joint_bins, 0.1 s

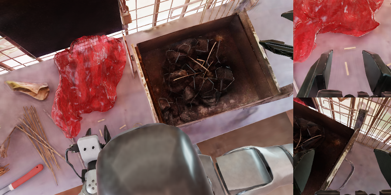R joints 8 -80 -58 5 36 49 81, 244 -338 240, 67 43 -60, 52 -86 -4, 82. L joints 30 56 -30 -51 -34 5 40, 168 131 36, 85 -13 -52, -13 -99 3, 41. Camera 103 3 691, 17 -5 -98, -30 -96 0

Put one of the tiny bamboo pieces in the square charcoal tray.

128 128 128 128 128 128 128 255 126 119 122 128 134 133 135 126
